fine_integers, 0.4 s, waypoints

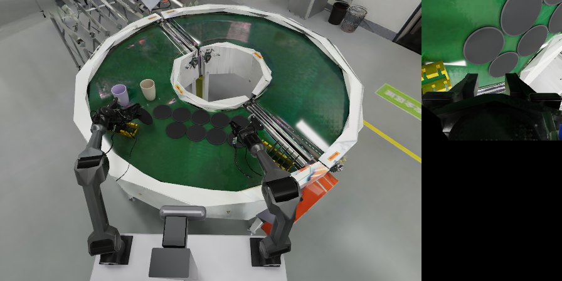R 464 -207 155, 58 -1 -82, 61 67 42, 33. L 599 301 129, 61 -40 -68, -26 71 -65, 4. Camera -147 -47 1011, 56 -2 -83, 1 -100 3
46446,-20689,15455,10506,23343,3183,3252,59913,30089,12852,-6340,23904,-7984,442

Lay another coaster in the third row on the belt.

41092,-32142,13765,9836,22274,-1912,1568,60800,25342,9474,-10999,23359,-10476,0
